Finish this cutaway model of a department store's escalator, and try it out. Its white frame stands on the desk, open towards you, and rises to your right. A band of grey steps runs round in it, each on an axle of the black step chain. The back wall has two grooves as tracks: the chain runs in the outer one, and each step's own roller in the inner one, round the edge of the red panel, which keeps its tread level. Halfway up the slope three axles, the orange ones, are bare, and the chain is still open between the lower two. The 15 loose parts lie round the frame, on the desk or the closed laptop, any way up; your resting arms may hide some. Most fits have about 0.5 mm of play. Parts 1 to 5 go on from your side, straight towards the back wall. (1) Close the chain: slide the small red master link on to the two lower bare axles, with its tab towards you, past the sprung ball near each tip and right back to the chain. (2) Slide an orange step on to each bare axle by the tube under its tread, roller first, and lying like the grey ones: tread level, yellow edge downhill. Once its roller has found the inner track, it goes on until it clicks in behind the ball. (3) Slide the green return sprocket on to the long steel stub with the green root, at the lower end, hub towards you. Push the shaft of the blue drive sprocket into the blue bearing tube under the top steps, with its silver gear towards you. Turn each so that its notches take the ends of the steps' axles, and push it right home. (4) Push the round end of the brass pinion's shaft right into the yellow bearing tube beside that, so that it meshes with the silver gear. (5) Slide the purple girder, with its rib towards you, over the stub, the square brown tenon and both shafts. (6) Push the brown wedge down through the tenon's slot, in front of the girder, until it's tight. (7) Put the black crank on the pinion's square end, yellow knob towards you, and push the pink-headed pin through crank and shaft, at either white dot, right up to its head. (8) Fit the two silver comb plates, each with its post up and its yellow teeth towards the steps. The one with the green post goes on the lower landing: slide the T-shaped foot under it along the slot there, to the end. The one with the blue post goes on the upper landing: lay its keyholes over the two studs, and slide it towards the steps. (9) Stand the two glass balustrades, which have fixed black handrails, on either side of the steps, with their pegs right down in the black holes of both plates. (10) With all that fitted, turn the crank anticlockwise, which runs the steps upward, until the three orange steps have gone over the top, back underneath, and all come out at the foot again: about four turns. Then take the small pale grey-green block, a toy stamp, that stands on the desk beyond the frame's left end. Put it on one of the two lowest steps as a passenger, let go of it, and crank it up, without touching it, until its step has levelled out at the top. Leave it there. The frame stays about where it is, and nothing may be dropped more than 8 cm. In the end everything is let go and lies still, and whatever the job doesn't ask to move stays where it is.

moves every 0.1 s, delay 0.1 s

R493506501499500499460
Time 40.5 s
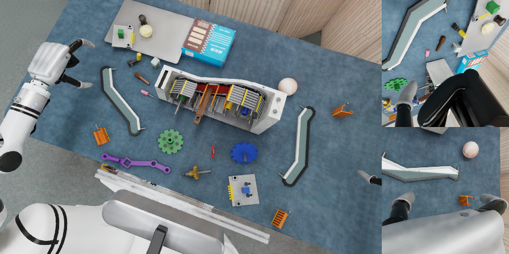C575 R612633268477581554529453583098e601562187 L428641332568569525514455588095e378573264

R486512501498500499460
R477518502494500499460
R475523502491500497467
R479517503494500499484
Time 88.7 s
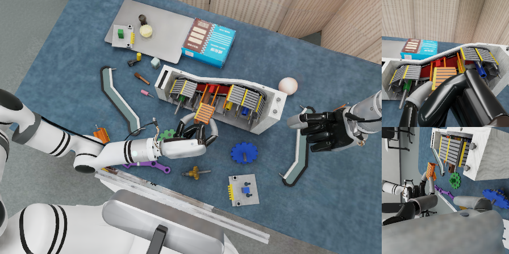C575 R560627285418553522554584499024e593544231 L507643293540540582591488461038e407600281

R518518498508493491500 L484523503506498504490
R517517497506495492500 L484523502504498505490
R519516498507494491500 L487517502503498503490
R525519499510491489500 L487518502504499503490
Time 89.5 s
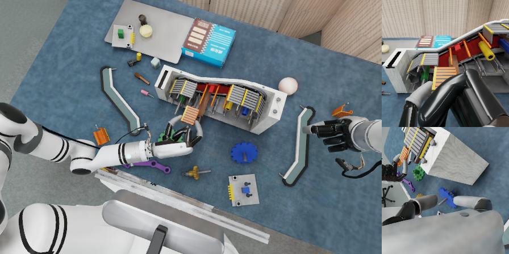C575 R578640286431569522572560535024e598545219 L498657296533535587593500464038e406604277

R525510498510490487500
R524509498510490487500
R522507498510490488500
R520506496510490488500
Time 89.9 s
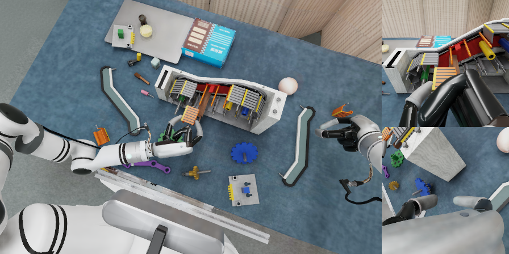C575 R589643286441577525575540553024e601549210 L498657296534535587593499464038e406605277

R518503496510490488500
R517502495510489488500
R516500495510490488500
R514498494511490488500
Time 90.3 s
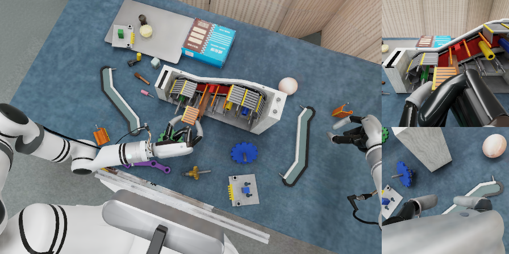C575 R597643285452582529571517569024e602557198 L498657296534535587593499464038e406605277

R512496493511490488500
R512496491511490488500
R513494490511491488500
R513493488510491487500
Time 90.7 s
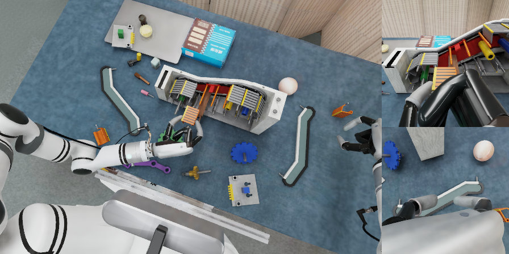C575 R602641283461584537561493579024e599567181 L498657296534535587593499464038e406605277

R512492485510490487500
R513492483510490488500
R514494480509491488500
R512496481507493488500
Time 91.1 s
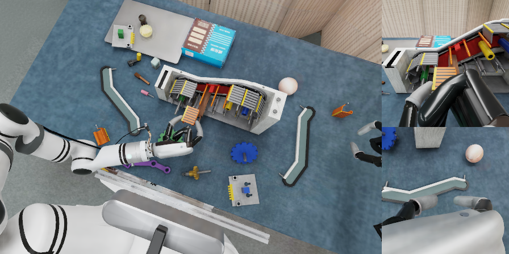C575 R607636278468582547547471583024e590576165 L498657296534535587593499464038e406605277

R510498483505493488500
R507498485504494489500
R503497489503495492500
R502497492503496495500
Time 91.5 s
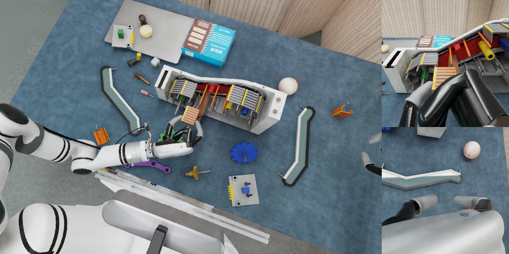C575 R610635272474582551537459584024e587577161 L498657296534535587593499464038e406605277

R502498493502497496500
R502498494502497497500
R502497494503497497500
R502497494503498496500
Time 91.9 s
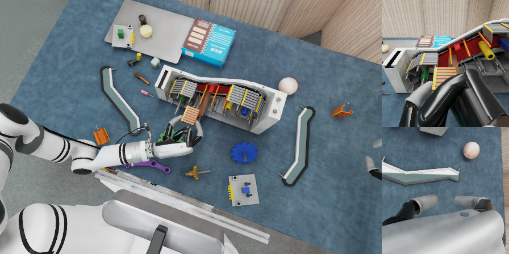C575 R612634269476581553531454583024e587575161 L498657296534535587593499464038e406605277

R500499496
hold
hold
hold
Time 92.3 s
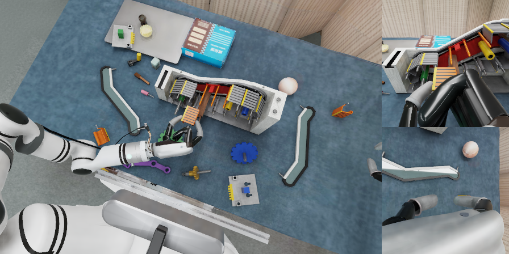C575 R612634268477581555530452583024e588575161 L498657296534535587593499464038e406605277

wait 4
L500500502
L501500504
L501500506501500501490
L501499507
L501500507
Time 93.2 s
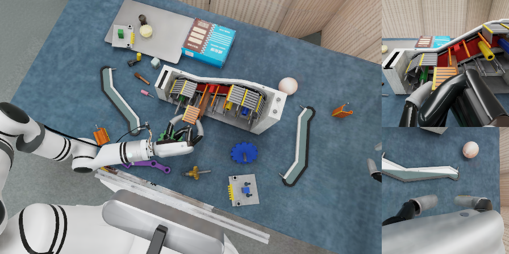C575 R612634268477581555530452583024e587576161 L499657297534535587593500464038e407604277

L501500507
L500501507
L501500506
L501500505
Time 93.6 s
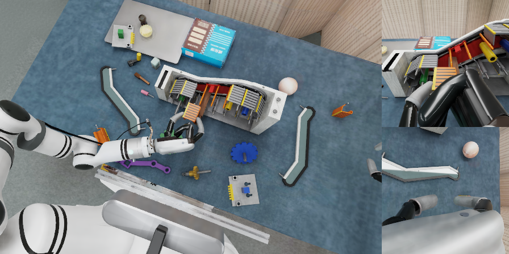C575 R612634268477581555530452583024e587576161 L500657299534535587593500464038e408604278

L501500505
L500500505
L500500504
L500500505
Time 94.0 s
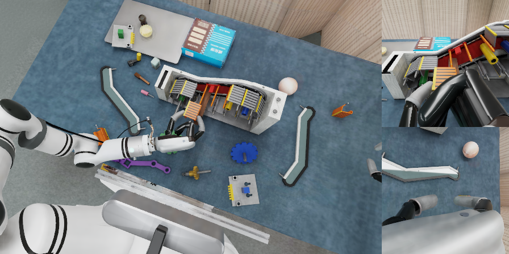C575 R612634268477581555530452583024e587576161 L500657300534535587593500463038e408604279

L501500505
L500500504
L500500503
hold
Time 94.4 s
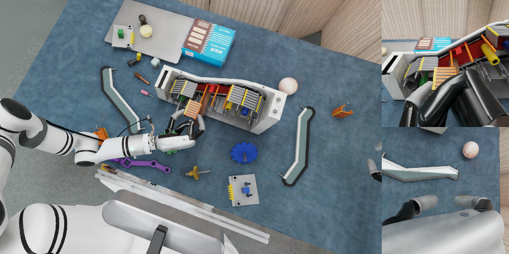C575 R612634268477581555530452583024e587576161 L500657301534535587593500464038e408604279

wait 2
L501500502
L501500502
L502500504
L503500505
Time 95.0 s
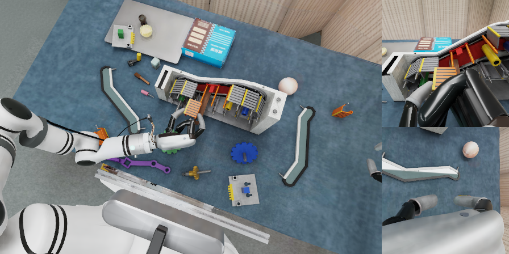C575 R612634268477581555530452583024e587576161 L500657302534535587593500464038e409604279

L503499505
L503500504
L502500505
L502500504
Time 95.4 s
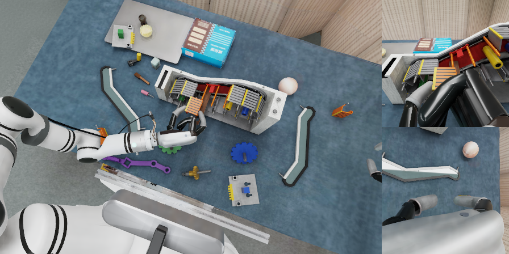C575 R612634268477581555530452583024e587576161 L501657304534535587593500464038e410603280

L502499503
L502499502
L501500502
L501500503
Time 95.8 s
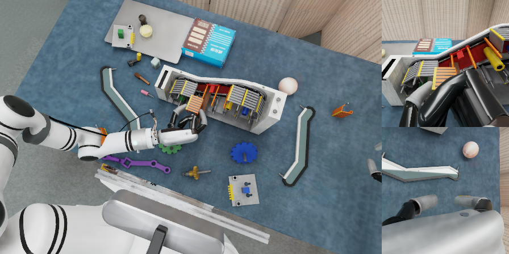C575 R612634268477581555530453583024e587576161 L502657305534535587593500464038e410603281

L502500503
L502499503
L502500503
L502500504
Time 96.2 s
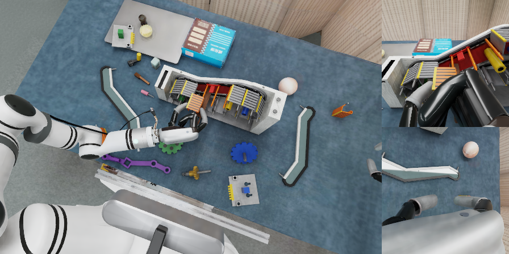C575 R612634268477581555530453583024e587576161 L502657306534535587593500464038e411603281

L503499505
L503499506
L503500507
L502500505
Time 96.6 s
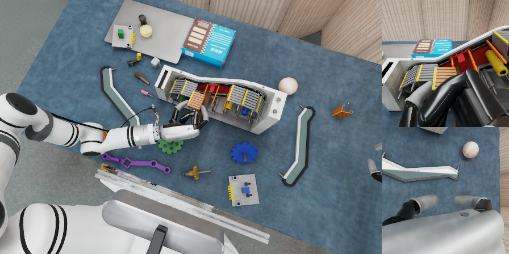C575 R612634268477581555530453583024e587576161 L503657309534535587593500464038e412603282

L503500505
L503500506
L502499505
L502500505
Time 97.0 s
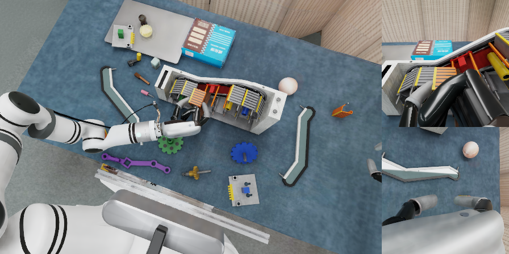C575 R612634268477581555530453583024e587576161 L504657311534535587593500464038e413603282

L503500506
L503500505
L503500505
L503499507500499501490
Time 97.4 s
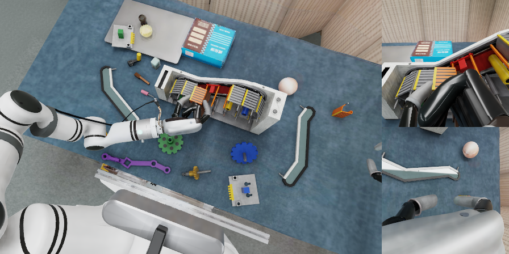C575 R612634268477581555530453583024e587576161 L505657313534535587593500464038e414603283

L501499505499499501490
L500499503
L500499503
L501499504
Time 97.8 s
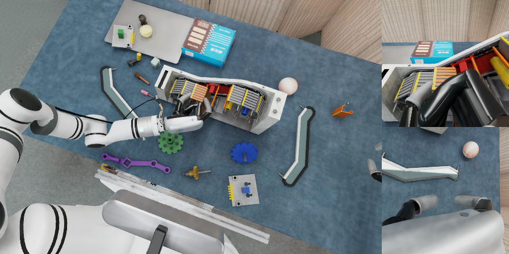C575 R612634268477581555530453583024e587576161 L505657314533536587593501465038e414602284

L501499504
L501499504
L500500504
L500499504
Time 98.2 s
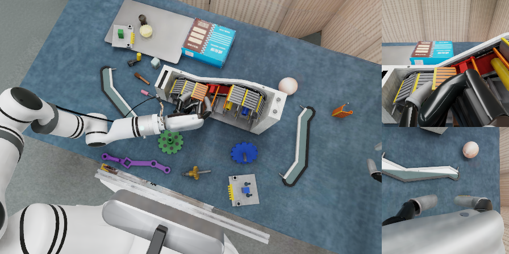C575 R612634268477581555530453583024e587576161 L505657315533536587593501465038e415602284

L501499504
L501499504
L501499503
L501498502
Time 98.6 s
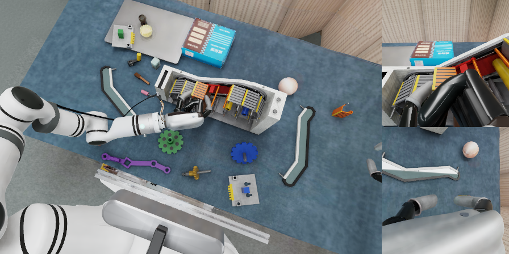C575 R612634268477581555530453583024e587576161 L506657316533536587593501464038e415602284

L500498502
L500499502
L500499502
L500499502
L500499502
L500500500
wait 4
L500500500500500500520
L500500500500500500520
L500500500500500500515
L500501499500501500505
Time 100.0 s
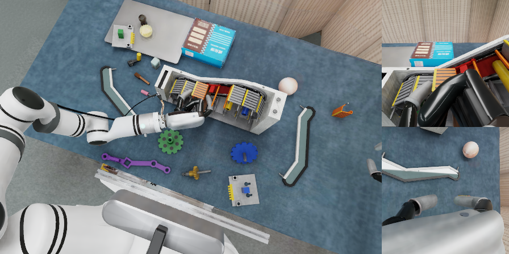C575 R612634268477581555530453583024e587576161 L506656316533536587594500465045e415602284

hold
hold
hold
hold
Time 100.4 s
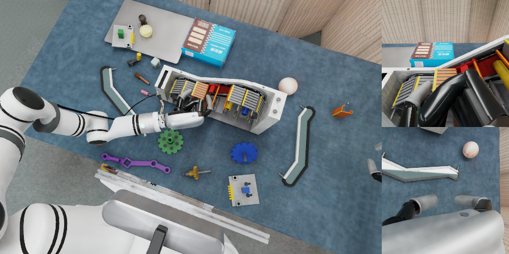C575 R612634268477581555530453583025e588575162 L506657316533536587593500464045e415602284

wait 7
Re510489509
Re518481518
Re520479523
Re520480526
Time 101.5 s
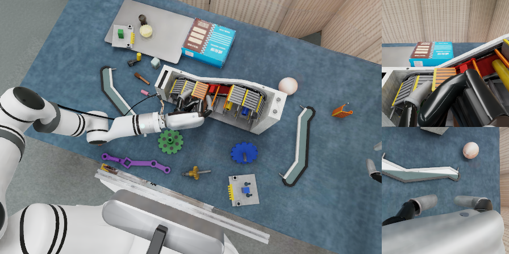C575 R611634268475580555530453583025e592571167 L506657316533536587593500464045e415602284

R504498500e521479531
R507497499e521478535
R508497498e520480539
R509498497499501497500e518481542
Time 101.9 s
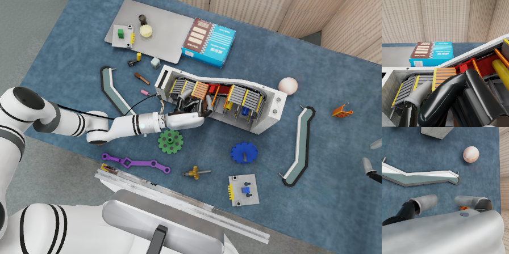C575 R609634269474580555530453583025e598566176 L506657316533536587593500464045e415602284

R509497497499501497500e517484546
R508497496499501497500
R508497497499501497500
R506498498e507493522
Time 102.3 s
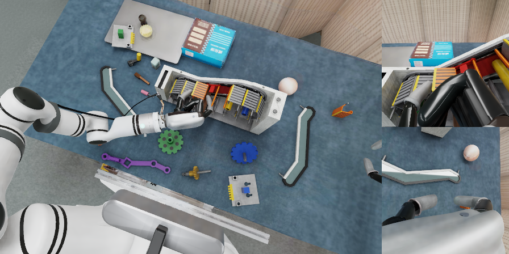C575 R611634269476580554529453583025e600563183 L506657316533536587593500464045e415602284

R503499499e506495520
R502499499
R502499498
hold
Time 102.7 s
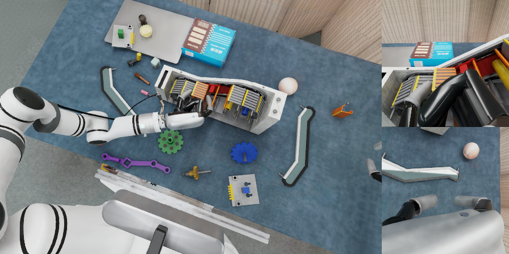C575 R611634268476581554529453583025e601562187 L506657316533536587593500464045e415602284

hold
hold
hold
R504506507497500498496 L497498492
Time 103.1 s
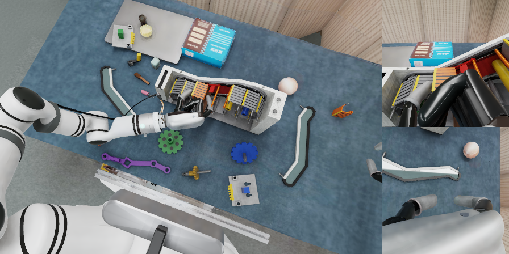C575 R612633268477581554529453583025e602562188 L506657316533536587593500464045e415602284

R508511514494500496500 L493496483
R512516521491500495500 L487495481497498499500
R515519525489501494500 L484495482495497498500
R512515521492500495500 L485496488496498498500
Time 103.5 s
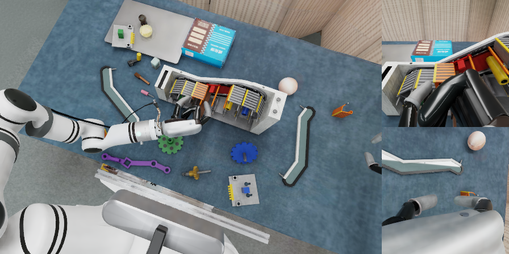C575 R616640276484588544526461588025e602561194 L502654309533538587594497466045e411602282

R511515521492500495500 L485497497494497496500
R514519524489500493500 L483496503492495493500
R511518526490500494500 L482496505492495493500
R512519525490501494500 L483497505492495493500
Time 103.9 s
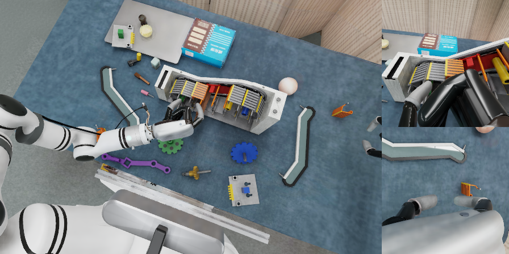C575 R621646285493595532522470593025e603561203 L496653308532544584595486471045e407602279

R513521525489501494500 L483497506491495493500
R512519525490500495500 L484498507491495494500
R512519526490500495500 L484498508492495494500
R513521526489500494500 L482497508492494493500
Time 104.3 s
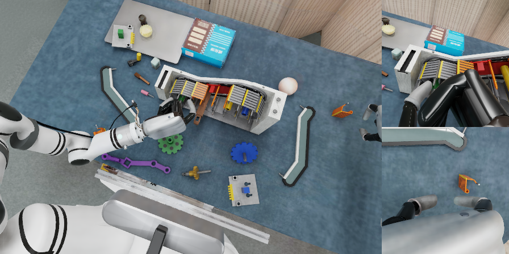C575 R627655295503598517521483596025e602563213 L490652310532551580594473480045e404603277

R511520525490500494500 L482497507492494493500
R505511514494500497500 L480497508489494492500
R499504504 L477497510487493491500
L475496512488492491500
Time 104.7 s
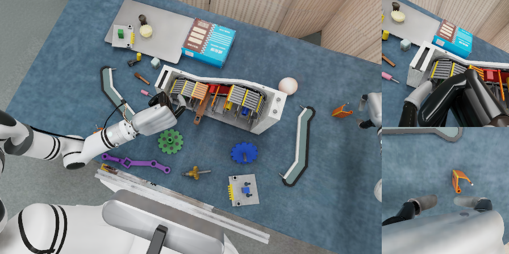C575 R629659302508599509520490597025e600565221 L482651312533559574591459493045e401603273

L475495511488492490500
L475495511487492490500
L474495511487492490500
L474495512487492490500
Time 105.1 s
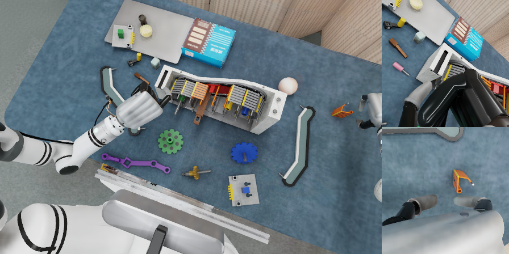C575 R629660302508599508520490597025e600565221 L473649316536567565583445511045e397602270

L475495512487491490500
L475494511487491491500
L474495511487492491500
L474495512488492490500
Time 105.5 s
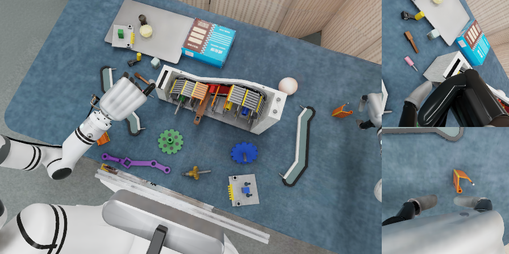C575 R629660302508599508520490597025e600565221 L463647319541573555572437531045e392599268

L474495511488492490500
L474495511487492490500
L474495511487492491500
L474496511487492491500
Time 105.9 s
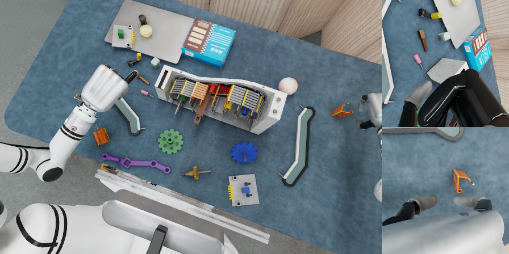C575 R629660302508599508520490597025e600565221 L454645323548575546557434550045e387595266

L474496511487492491500
L474496511487492491500
L475496510487492491500
L474496510487492491500
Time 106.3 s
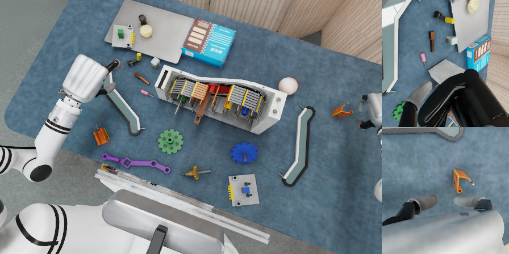C575 R629660302508599508520490597025e600565221 L444644326555575536540438567046e383588265

L474496511487492491500
L476496510488493492500
L480497508490494493500
L483498507492495495500
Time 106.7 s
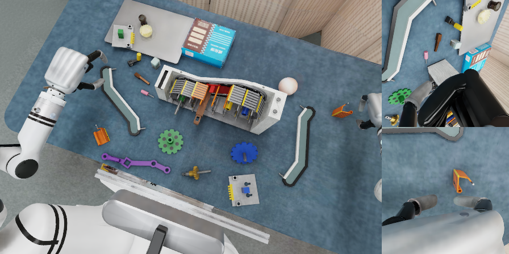C575 R629660302508599508520490597025e600565221 L435642329563572529525446580046e380581264

L490499504495497497500
L492499503496498498500
L492499503495498497500
L490498504496497497500
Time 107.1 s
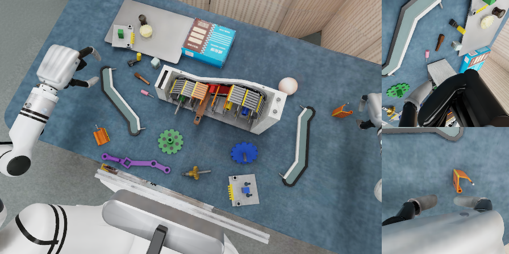C575 R629660302508599508520490597025e600565221 L431642330566571526520450585046e379577264

L492498504496497498500
L492499503496498498500
L492498503496498497500
L493499503497498498500
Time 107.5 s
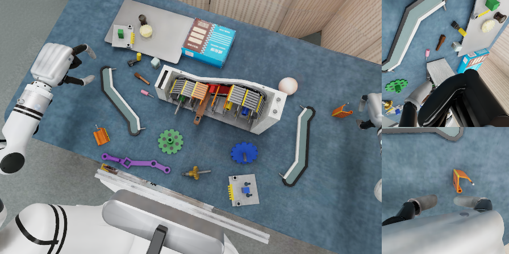C575 R629660302508599508520490597025e600565221 L429641331568569524515454588046e378574264

L496499502
hold
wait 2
R507509510496500497500
R513518520491500494500
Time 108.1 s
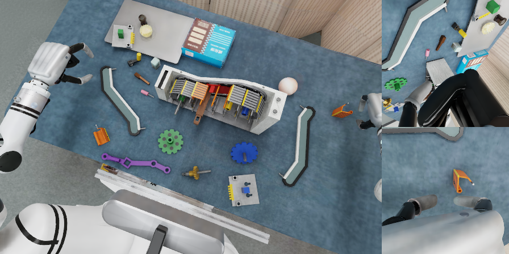C575 R631661303511599506520492598025e599567224 L428641332568569524514455588046e378573264

R509519522491500495500
R504521514495500498500
R504522506497500499500
R502520502
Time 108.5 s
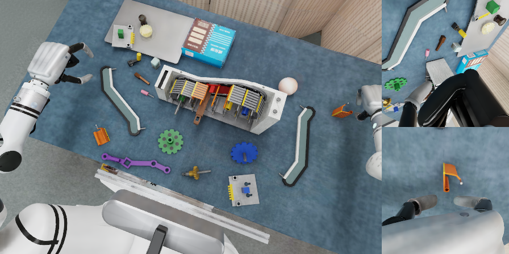C575 R634667309516599498520498598025e595573230 L428641332568569524514455588046e378573264

R501516501
R501513500
R501512498
R501509498
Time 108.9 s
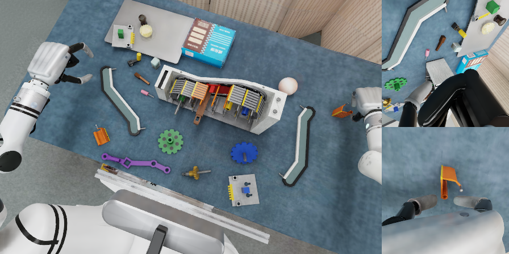C575 R635674310517599497520499598025e593580232 L428641332568569524514455588046e378573264

R500508498
R501508499
R500508499
R500506498499500500494
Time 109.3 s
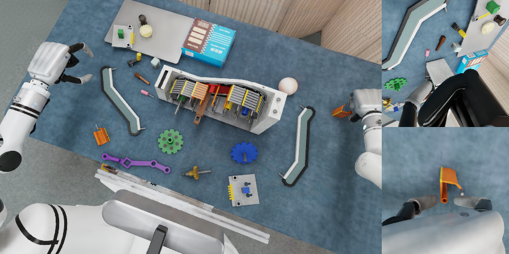C575 R635676310517599497520499598025e592583232 L428641332568569524514455588046e378573264

R500505498499500500494
R501504498500500500492
R500503499500500500494
R500502498500500500487
